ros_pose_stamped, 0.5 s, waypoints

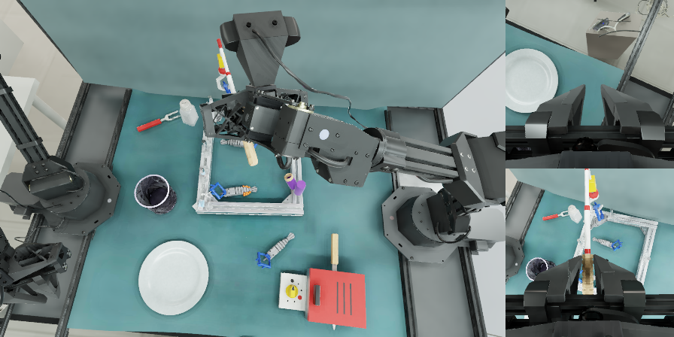R 93 19 396, 60 34 -72, 35 -93 -15, 14. L -235 364 215, -52 -23 -82, -41 91 1, 19. Camera -175 -21 802, 36 2 -93, 7 -100 1
right_pose: {position: {x: 0.0932, y: 0.0194, z: 0.3957}, orientation: {x: -0.917, y: -0.138, z: -0.350, w: 0.135}}
right_gripper: {position: 0.0145}
left_pose: {position: {x: -0.2350, y: 0.3643, z: 0.2149}, orientation: {x: 0.199, y: -0.934, z: 0.059, w: 0.291}}
left_gripper: {position: 0.0192}

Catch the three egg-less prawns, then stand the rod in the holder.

right_pose: {position: {x: 0.0728, y: 0.0081, z: 0.4314}, orientation: {x: -0.881, y: -0.307, z: -0.319, w: 0.165}}
right_gripper: {position: 0.0000}
left_pose: {position: {x: -0.2349, y: 0.3642, z: 0.2147}, orientation: {x: 0.199, y: -0.934, z: 0.060, w: 0.291}}
left_gripper: {position: 0.0201}
